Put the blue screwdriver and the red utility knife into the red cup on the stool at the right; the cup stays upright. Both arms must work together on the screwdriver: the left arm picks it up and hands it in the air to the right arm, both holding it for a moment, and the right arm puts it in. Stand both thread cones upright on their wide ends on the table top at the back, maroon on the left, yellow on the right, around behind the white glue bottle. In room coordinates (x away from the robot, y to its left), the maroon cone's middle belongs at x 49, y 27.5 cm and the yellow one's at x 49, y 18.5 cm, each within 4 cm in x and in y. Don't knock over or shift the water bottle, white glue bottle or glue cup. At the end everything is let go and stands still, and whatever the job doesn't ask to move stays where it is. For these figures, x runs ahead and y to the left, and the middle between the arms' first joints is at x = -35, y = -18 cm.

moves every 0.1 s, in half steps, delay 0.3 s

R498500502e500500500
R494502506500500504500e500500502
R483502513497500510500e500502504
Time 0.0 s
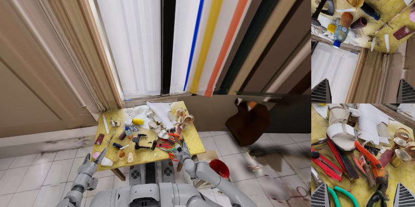C546 R544751362493567574585465540119e609713255 L397698331491537592405525481119e397723204

R476502522497500516500e499502508
R468500530499498520500e499502508
R465496538498498522500e501502510
R459494543498496524500e501500516
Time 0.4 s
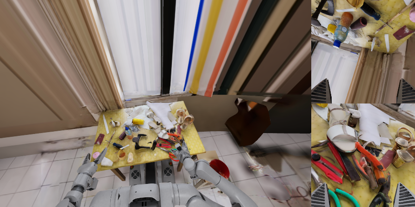C546 R542751364490567573586469541119e609713256 L397698331491537592405525481119e397723204

R456486553500494526500e503500518
R454482557502494528500e501500518
R456474563504492528500e501500520
R455468565506490528500e502498522
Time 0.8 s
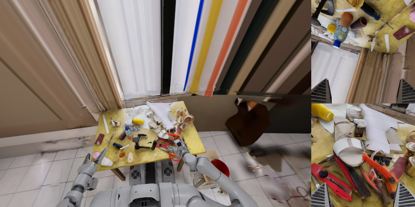C546 R534751372477566572589484544119e609713259 L397698331491537592405525481119e397723204

R459464567508488529500e502496524
R461462566508486527500e502496524
R468458562510484523500e502496528
R472456558513482519500e502494526
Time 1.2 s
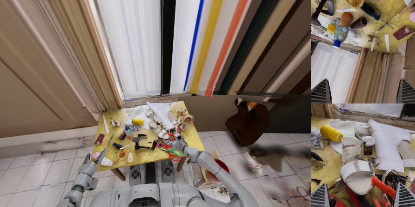C546 R525746384459557571587501550119e609713262 L397698331491537592405525481119e397723204

R477460549515478517500e502494524
R481462539515476513500e502494524
R486470527515474509500e502492524
R491478515516472505500e502490522
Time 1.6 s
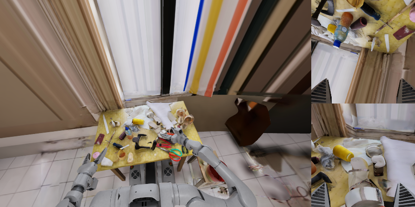C546 R518739395441545568578511561119e610712267 L397698331491537592405525481119e397723204

R496490502514472501500e503490520
R501502490512470497500e503490520
R507514478511468493500e501490520
R514522471511468491500e501490518
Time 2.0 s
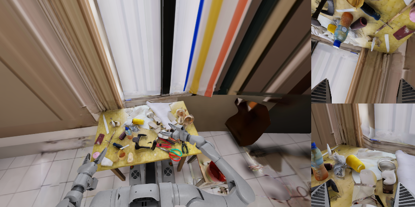C546 R515734398426535558564508576119e610710271 L397698331491537592405525481119e397723204

R519530461509468489500e501490516
R523538455505468486500e501490516
R529542452503470486500e501490516
R535540452503472484500e501490512
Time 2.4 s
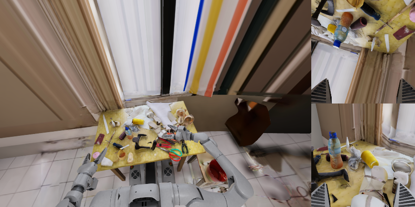C546 R516739392416536542544500590119e611709275 L397698331491537592405525481119e397723204

R535544450501474484500e501490510
R535540454501478486500e501492508
R535536460499482488500e502492506
R531532464497484490500e502494506
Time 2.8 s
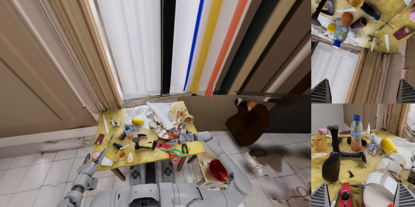C546 R521748382413543525526495596119e611707277 L397698331491537592405525481119e397723204

R524522476499488492500e500496506
R513508489500494496500e500498502
R504504494e500498500
R502502496
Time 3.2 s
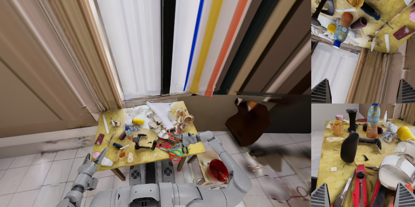C546 R529756373415552512511495599119e611706279 L397698331491537592405525481119e397723204

hold
hold
hold
R496504502502500498460
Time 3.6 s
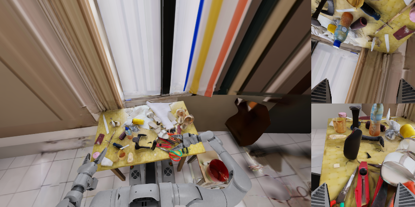C546 R530757372415552510509496599119e611705279 L397698331491537592405525481119e397723204

R490510501502500498460
R486512501500500500460
R484514499500500500462e492532501
R484508503502500502473e488546499
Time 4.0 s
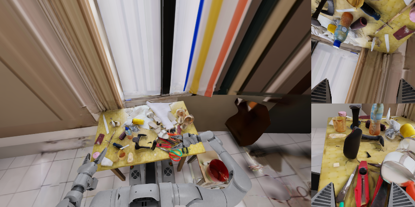C546 R530757372416553511509495599087e611706279 L397698331491537592405525481119e397723204

R483502509500502504495
R485506507
R486510505e490530501
R482514503e486540501
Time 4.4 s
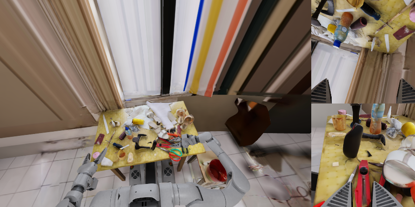C546 R527761372416553511509495599036e610710279 L397698331491537592405525481119e397723204

R476514504
R484510503
R486512503
R482520503e488526501
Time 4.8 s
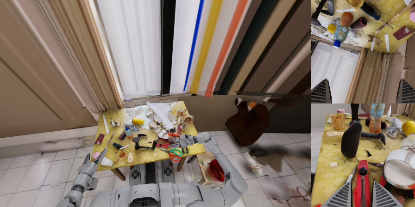C546 R524763372416553511509495599036e608715279 L397698331491537592405525481119e397723204

R486514503e488526501
R482510503
R480518501
R486512503
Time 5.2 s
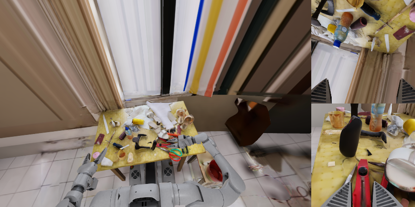C546 R521766373416553511510494599036e607718280 L397698331491537592405525481119e397723204

R486512503
R482518503
R484514503
R486510503
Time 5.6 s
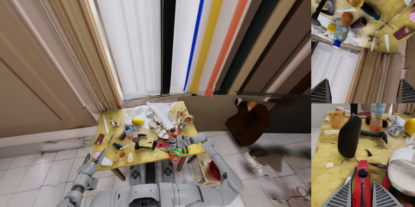C546 R518769373416553511509495599036e605721281 L397698331491537592405525481119e397723204

R486512501
R488512501
R490510501
R494508502
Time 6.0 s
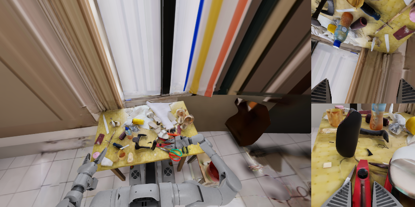C546 R515771374416553511509495599036e604723281 L397698331491537592405525481119e397723204

R496506500
R498504500500500500478
R498504500500500498478
R498504500500500500484
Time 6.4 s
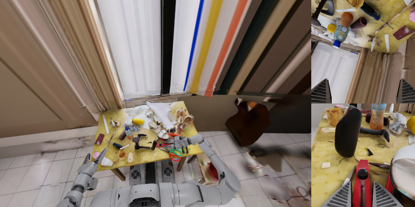C546 R514772374416552511509494599036e604724282 L397698331491537592405525481119e397723204

R498504500498500500485
R500504500498502500485
R500498498
R502492498
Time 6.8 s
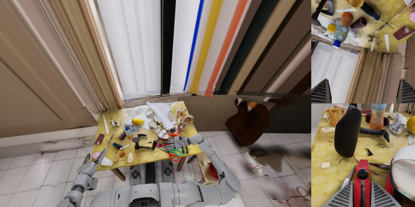C546 R514773374416552511509494599030e604724282 L397698331491537592405525481119e397723204

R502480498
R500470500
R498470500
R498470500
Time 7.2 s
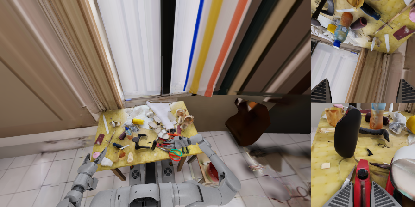C546 R514772374416553511510495599030e604723282 L397698331491537592405525481119e397723204

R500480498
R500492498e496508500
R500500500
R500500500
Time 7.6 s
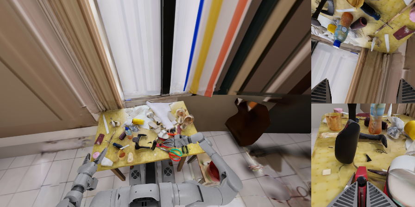C546 R514767375416553512510495599013e605721282 L397698331491537592405525481119e397723204

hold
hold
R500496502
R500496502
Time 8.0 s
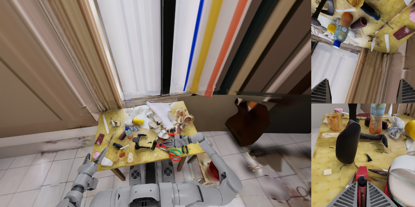C546 R514767374416553511510495599013e605722282 L397698331491537592405525481119e397723204

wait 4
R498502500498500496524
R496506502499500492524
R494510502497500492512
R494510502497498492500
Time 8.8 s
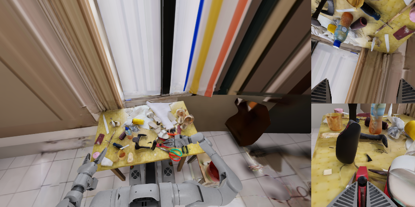C546 R514766374416553511510495599019e605722282 L397698331491537592405525481119e397723204

R496508504497498490500
R494506504497500490500
R496508502e493508508
R500510500e492514499
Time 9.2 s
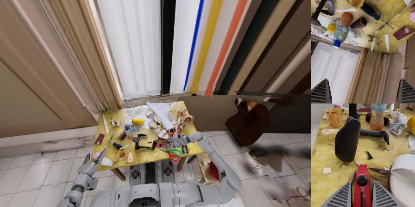C546 R513768374418557510509496599036e605721284 L397698331491537592405525481119e397723204

R498506500
R500508498
R500510498
R500510498
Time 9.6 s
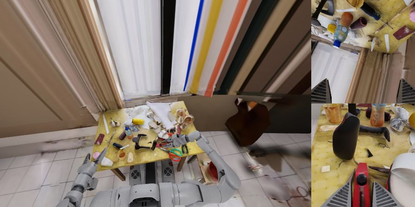C546 R512769375421560509509496600036e604722286 L397698331491537592405525481119e397723204

R500510498
R500510498
R498508498
R498508498
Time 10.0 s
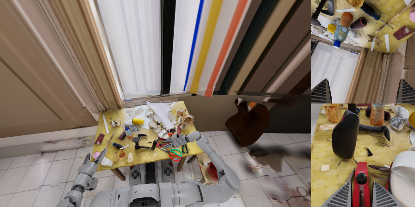C546 R512770375421560509509497600036e604722286 L397698331491537592405525481119e397723204

R498508498
R498508498
R498508498
R498508500
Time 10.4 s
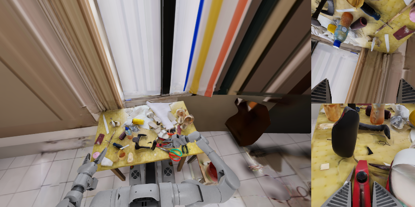C546 R512771375421560509509497600036e604723286 L397698331491537592405525481119e397723204

R498510500
R498508500
R498506500
R500504498
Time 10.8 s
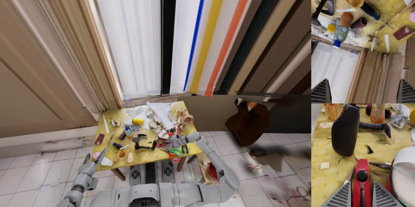C546 R512773375421560509509497600036e603723286 L397698331491537592405525481119e397723204

R500504500500500500478
R500502500500500500478
R498502500500500500484
R498502500500500500484
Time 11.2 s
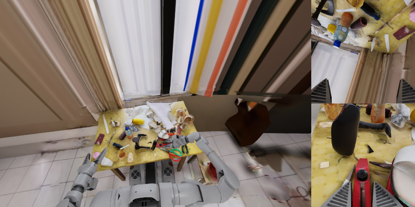C546 R512773375421560509509497600033e603723286 L397698331491537592405525481119e397723204

R498502500500500500484
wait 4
R500496498
R500490498
R500478498
R502468500
R502468500
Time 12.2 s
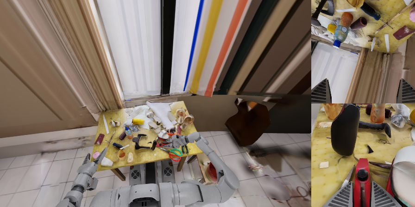C546 R512773375421560509509497600030e603723286 L397698331491537592405525481119e397723204

R502470498
R500480498
R500492498
hold
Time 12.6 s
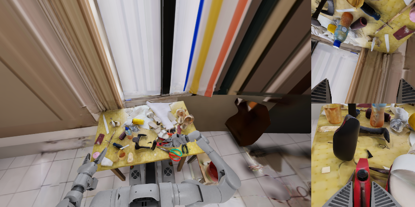C546 R512768375421560509509496600030e604721286 L397698331491537592405525481119e397723204

hold
hold
hold
hold
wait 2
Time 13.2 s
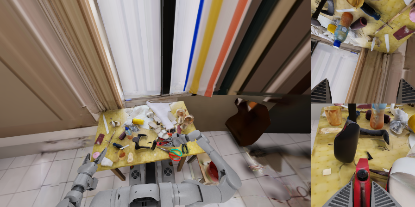C546 R512766375421560509509497600030e605720286 L397698331491537592405525481119e397723204

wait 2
R502500500e500502498
R504496500504498502490e501504492
R510490501510498503490e499506482
R516486499514498503490e500510472
R523488492516496503490e500510464
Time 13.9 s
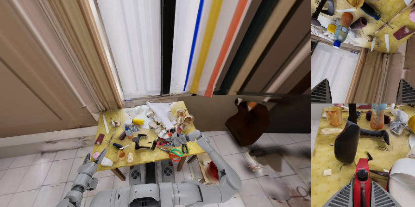C546 R512765374421560509509496600030e605720286 L397698331491537592405525481119e397723204

R533488488520496503490e501510456
R545492485522496500490e502508446
R560498476522496496490e502504440
R572500469522496494490e505498432
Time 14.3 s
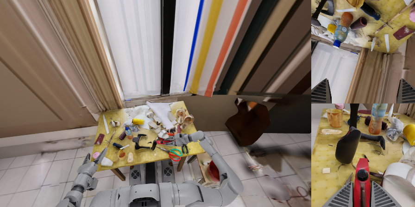C546 R517760375419557515507485599030e605721280 L397698331491537592405525481119e397723204

R585506460521496489490e505490426
R597510453519496483490e507482424
R608514445518496477490e507474422
R613518436516496473490e507466420
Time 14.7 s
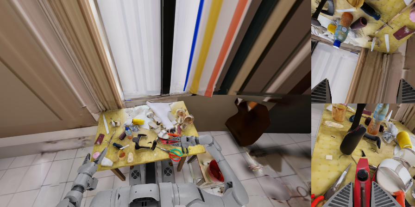C546 R531756373421557524504466594030e606721269 L397698331491537592405525481119e397723204

R615520428514494469490e507458422
R616518424510492467490e507450428
R612514421506490466490e506446438
R608512423502490466490e506444446
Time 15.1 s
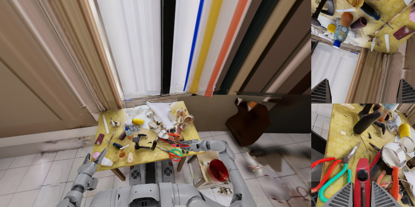C546 R554756363432566532494452588030e608715255 L397698331491537592405525481119e397723204

R599508429500490466490e505444454
R585504436500490470490e503450462
R568502447498492476490e502458470
R553502460497494482490e501466480
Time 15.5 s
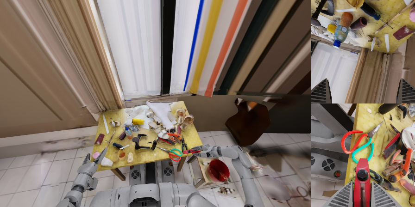C546 R576755350447579532477450583030e609704243 L397698331491537592405525481119e397723204

R532502472499496488490e501480488
R515504485e500492494
R504504494
hold
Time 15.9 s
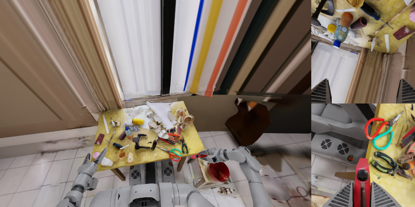C546 R589755342459586530465455582030e610696238 L397698331491537592405525481119e397723204

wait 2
R512506499500496496490e502498504
R538518499501490484490e503496510
R572532499504482468490e507496517
R599538495503476458490e507496521
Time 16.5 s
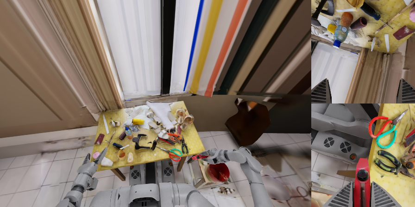C546 R590755340460587529464456582030e610696238 L397698331491537592405525481119e397723204

R619540486499470452490e508494527
R628538479495468452490e510492529
R626534469489468455490e508494529
R615524466487472461490e508494527
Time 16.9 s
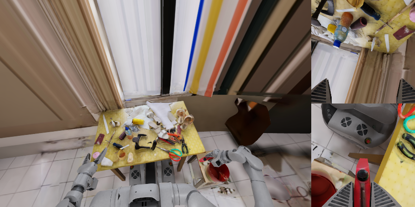C546 R608763339480594526443467575030e611695241 L397698331491537592405525481119e397723204

R590514470488478469490e505496520
R554508480491486481490e503498512
R521502493496494494490e501498508
R504498500
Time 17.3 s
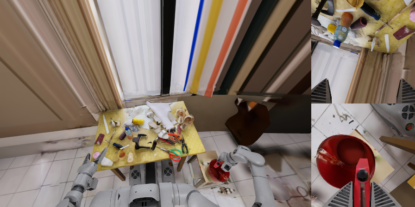C546 R634769332506598517422494562030e612694246 L397698331491537592405525481119e397723204

hold
hold
hold
R502512500e500504500
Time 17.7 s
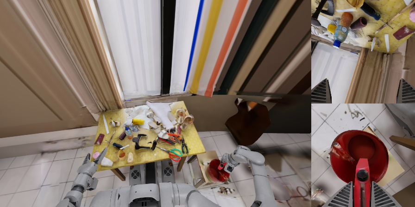C546 R638770330510598515419500559030e613694247 L397698331491537592405525481119e397723204

R504546498498504500490e496518498
R503588492498506502490e492536497
R502612500500506502490e488548495
R498626506e486554497
R493626514e484556499
R487610519506500498490e484550499
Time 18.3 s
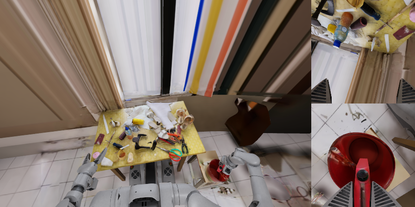C546 R639780329511599513420501560030e612697247 L397698331491537592405525481119e397723204

R486584523508496499490e486540499
R487552519506496500490e490526501
R493520512e496512502
R500504506
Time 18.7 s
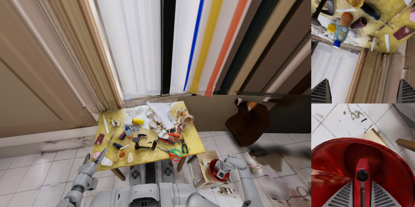C546 R637808329511599513420501559030e609707247 L397698331491537592405525481119e397723204

hold
hold
hold
hold
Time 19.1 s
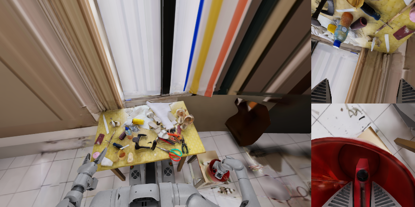C546 R636812331511598515419500558030e608710247 L397698331491537592405525481119e397723204

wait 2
R500514500
R500526500
R502526502
R502524504
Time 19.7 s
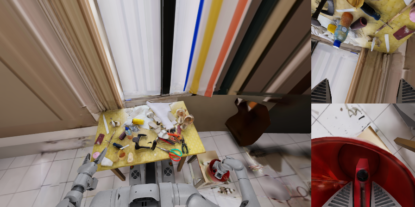C546 R636813330511598515419500559030e608711247 L397698331491537592405525481119e397723204

R500522504
R500518504
R502516504
R502508504500500500514
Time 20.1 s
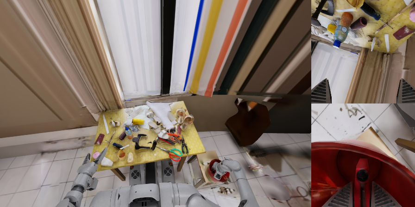C546 R636819330510598515419500559030e607712247 L397698331491537592405525481119e397723204

R502500504500500500513
R500498504500500500511
hold
hold
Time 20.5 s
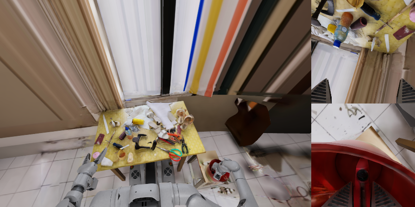C546 R636822330511598515419500559036e607713248 L397698331491537592405525481119e397723204

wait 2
R500488500
R500476500
R500470498
R496472494
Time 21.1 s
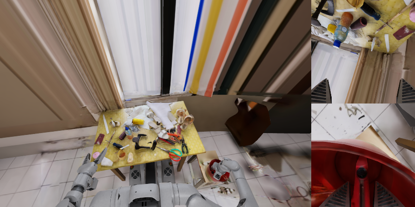C546 R636821331511598515419500559042e607712248 L397698331491537592405525481119e397723204

R496470494
R498470496
R498476494
R498476494
